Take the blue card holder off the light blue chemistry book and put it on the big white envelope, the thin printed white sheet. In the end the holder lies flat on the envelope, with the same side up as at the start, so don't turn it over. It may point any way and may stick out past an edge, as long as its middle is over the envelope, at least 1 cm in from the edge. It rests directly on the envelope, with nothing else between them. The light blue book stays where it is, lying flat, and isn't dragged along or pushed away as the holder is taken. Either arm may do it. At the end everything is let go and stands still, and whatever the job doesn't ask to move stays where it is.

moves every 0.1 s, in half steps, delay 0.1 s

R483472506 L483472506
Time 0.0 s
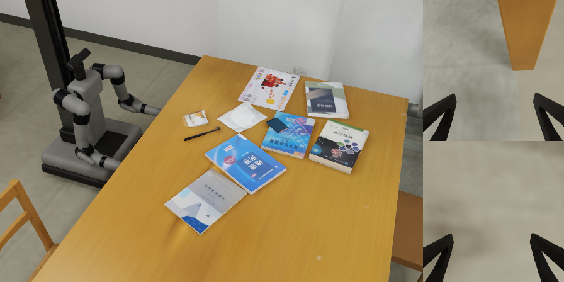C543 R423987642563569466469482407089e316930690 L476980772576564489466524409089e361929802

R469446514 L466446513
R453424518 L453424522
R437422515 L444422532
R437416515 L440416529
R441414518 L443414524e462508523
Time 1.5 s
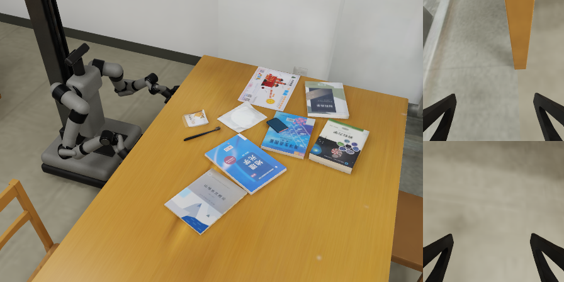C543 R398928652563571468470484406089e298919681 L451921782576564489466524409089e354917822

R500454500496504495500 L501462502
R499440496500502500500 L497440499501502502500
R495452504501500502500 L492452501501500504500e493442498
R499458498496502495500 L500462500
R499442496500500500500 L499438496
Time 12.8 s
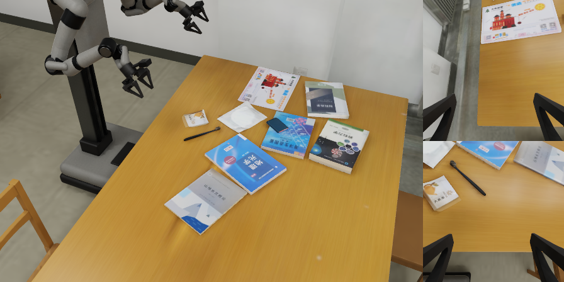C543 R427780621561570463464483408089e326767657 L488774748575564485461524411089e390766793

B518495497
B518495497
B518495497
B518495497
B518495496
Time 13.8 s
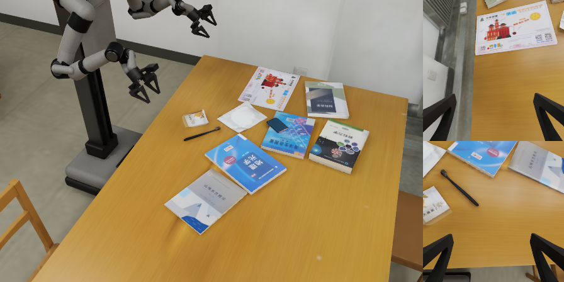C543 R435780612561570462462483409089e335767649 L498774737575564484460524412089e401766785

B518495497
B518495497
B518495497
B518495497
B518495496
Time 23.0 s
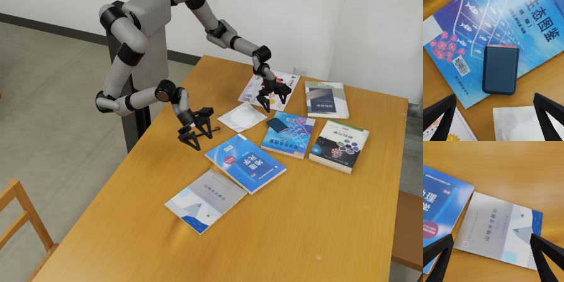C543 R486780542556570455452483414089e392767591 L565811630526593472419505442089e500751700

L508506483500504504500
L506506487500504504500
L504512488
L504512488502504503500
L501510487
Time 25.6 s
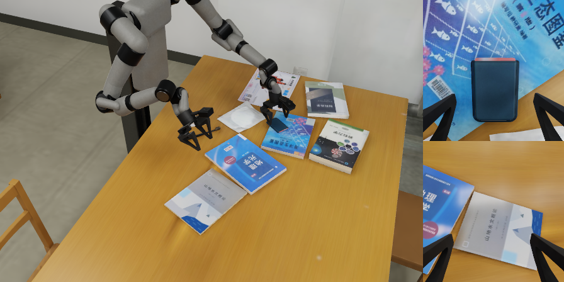C543 R486780542555570455452483414089e392767591 L568825624516595474415500447089e505744687

L500510493
L501508494
L501510497
L501506497
L500506496
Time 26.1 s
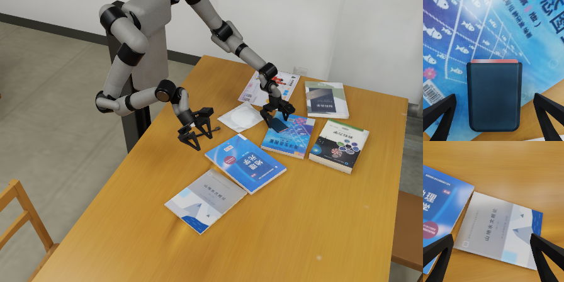C543 R486780542555570455452483414089e392767591 L568828624516595474415500447089e505744685

L500508496
L501504497
hold
hold
hold
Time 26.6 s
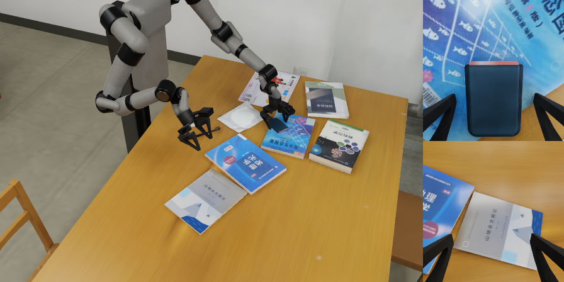C543 R486780542555570455452483414089e392767591 L568829623516595474415500448089e505744684

L500500500498498501460
L500500500500498500460
L499498498500500500475
L499498498500500500486
L501498502500500500487
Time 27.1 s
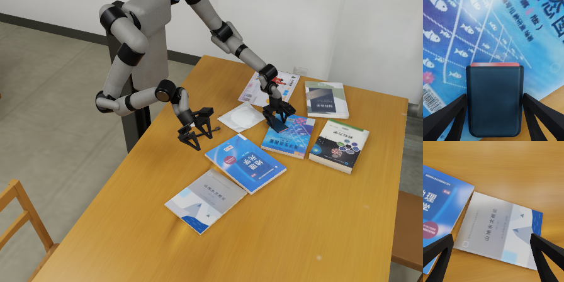C543 R486780542555570455452483414089e392767591 L568829623516595474415499447064e505744685

L501498502500500500487
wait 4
L498478501
L499460503
L498448527
L498446553
L499464577
L495490590
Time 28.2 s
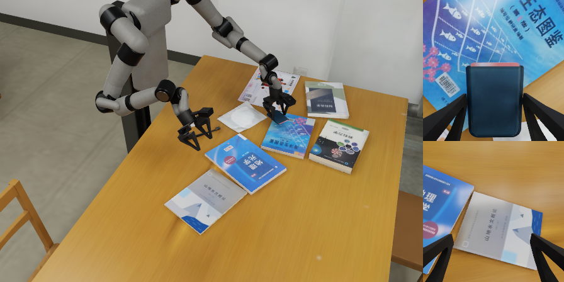C543 R486780542555570455451483414089e392767591 L568817628516595472414499448064e506743694

L493498590
L496498557
L496500554
L492498562
L493500582
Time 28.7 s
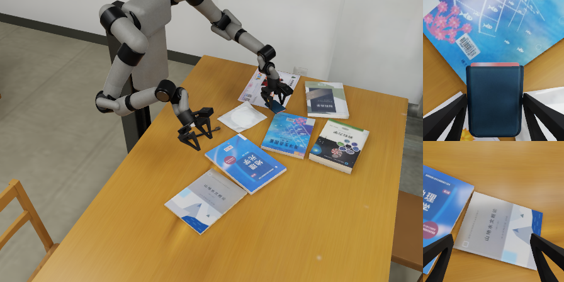C543 R486780541555570455451483414089e392767591 L567817644516595473415499448064e504742709

L496502561
L494502554
L491498557
L494498577
L494502558
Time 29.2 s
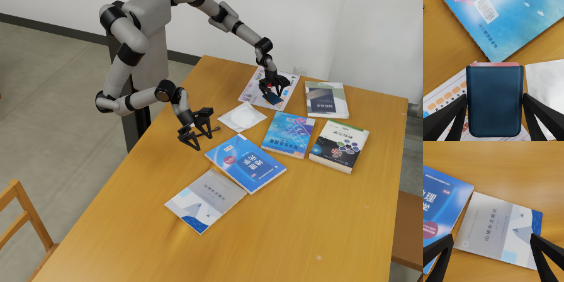C543 R486780541555570455451483414089e392767591 L567817659516595473415500447064e501739720

L491502553
L491498557
L493500580
L493502556
L489514550
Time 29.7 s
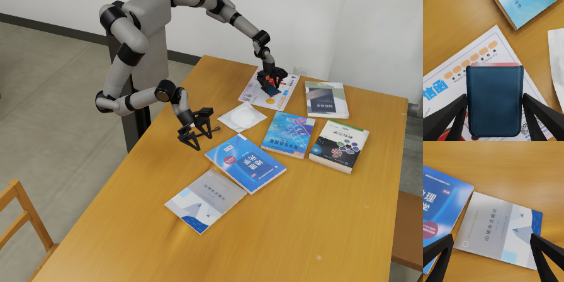C543 R486780541555570455451483414089e392767591 L566817677517595475415501447063e498733732

L491520553498502501490
L490524567
L493514545
L494522528
L498526515
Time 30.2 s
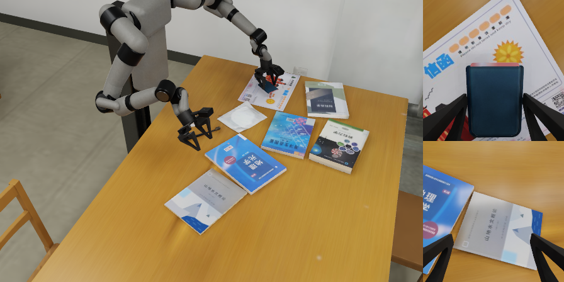C543 R486780542555570455452483414089e392767591 L565822686516595474415500448063e495731736

L496530517
L494528509
L493522504
L494518502
L496516500
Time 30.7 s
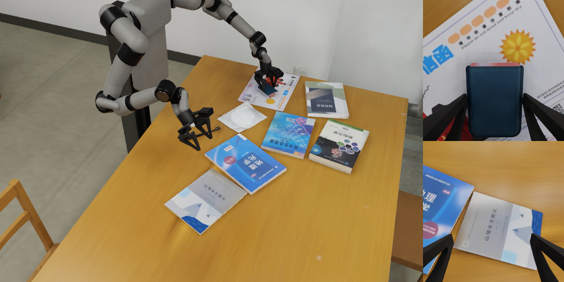C543 R486780542555570455452483414089e392767591 L565827689516595474415500447063e494733736

L494516499
L496516498
L496514498
L496510498
L498502497
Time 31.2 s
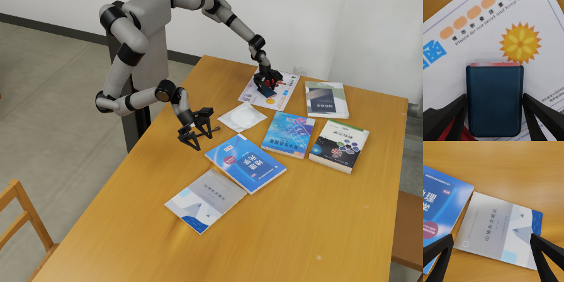C543 R486780542555570455452483414089e392767591 L564831689516595474415500447063e494736734

hold
hold
hold
L499498498500500500514
L499500498500500500511
L499498498500500500508
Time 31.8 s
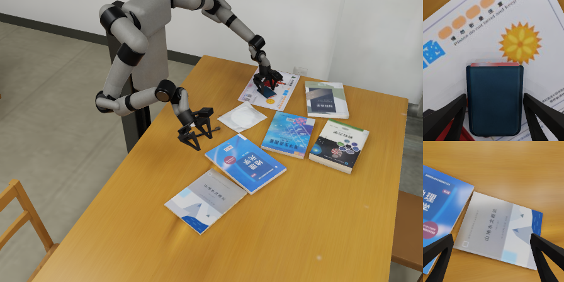C543 R486780542555570455452483414089e392767591 L564832689516595474415500447069e494736734

hold
hold
hold
L500480500500500500516
L500462500500500500517
L502436503502500499510
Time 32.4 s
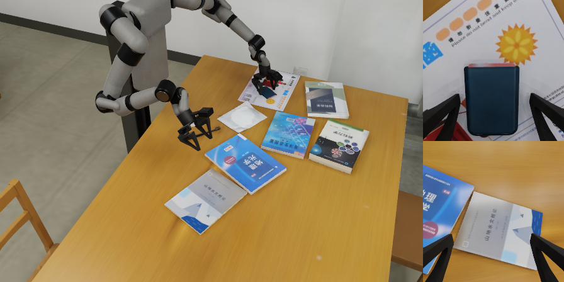C543 R486780542555570455452483414089e392767591 L564830688515595473415499448084e494734735

L505422511
L504420510
L502426511
L499458510
L499488510
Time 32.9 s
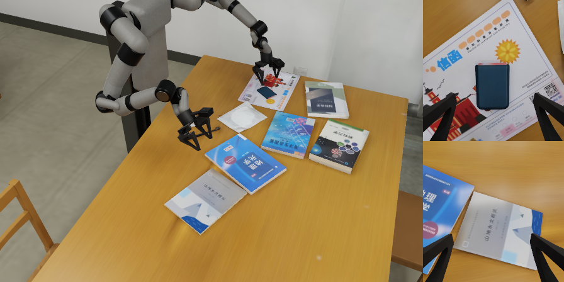C543 R486780542555570455452483414089e392767591 L565812688516595472415499448089e496722740

L494502506
L494502506
L498502504
hold
hold
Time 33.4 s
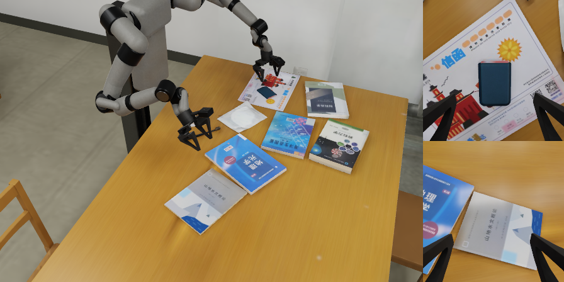C543 R486780542555570455452483414089e392767591 L565811689516595473415500448089e496720740

hold
hold
hold
hold
hold
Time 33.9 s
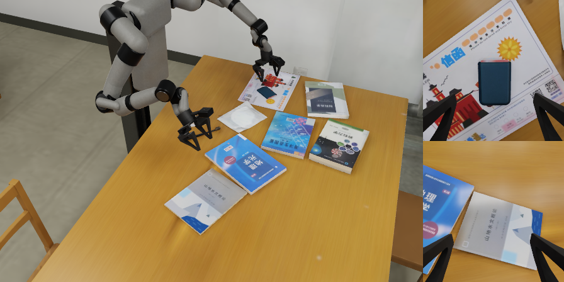C543 R486780542555570455452483414089e392767591 L565811689516595474415500447089e496720740

hold
hold
hold
hold
hold
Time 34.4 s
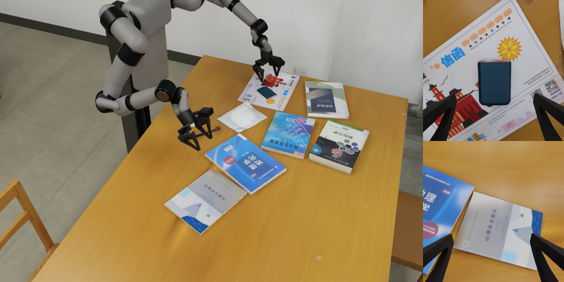C543 R486780542555570455452483414089e392767591 L564811689516595474415500447089e496720740

hold
hold
hold
hold
hold
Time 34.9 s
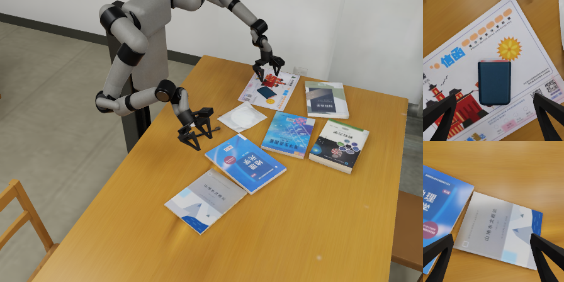C543 R486780542555570455452483414089e392767591 L564811689516595474415500448089e496720740

done
